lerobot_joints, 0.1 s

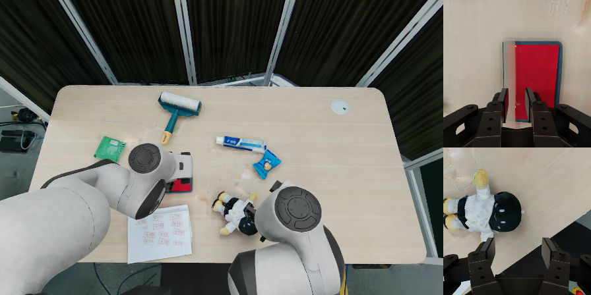R joints 21 -30 0 -164 0 134 10, 311 -135 199, -1 0 -100, -56 -83 1, 52. L joints -12 12 2 -148 11 168 18, 473 159 71, 16 2 -99, -98 -10 -16, 20. Camera 253 -22 905, 37 2 -93, 7 -100 1
{"right_j1.pos": 20.6, "right_j2.pos": -30.3, "right_j3.pos": 0.1, "right_j4.pos": -164.3, "right_j5.pos": 0.0, "right_j6.pos": 133.7, "right_j7.pos": 9.6, "right_grip.pos": 61, "left_j1.pos": -12.1, "left_j2.pos": 11.8, "left_j3.pos": 2.1, "left_j4.pos": -147.8, "left_j5.pos": 11.4, "left_j6.pos": 168.3, "left_j7.pos": 17.7, "left_grip.pos": 24}

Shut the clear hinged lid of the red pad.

{"right_j1.pos": 20.6, "right_j2.pos": -30.3, "right_j3.pos": 0.1, "right_j4.pos": -164.3, "right_j5.pos": 0.0, "right_j6.pos": 133.7, "right_j7.pos": 9.6, "right_grip.pos": 61, "left_j1.pos": -11.6, "left_j2.pos": 9.0, "left_j3.pos": 0.6, "left_j4.pos": -153.0, "left_j5.pos": 10.2, "left_j6.pos": 168.8, "left_j7.pos": 19.4, "left_grip.pos": 38}
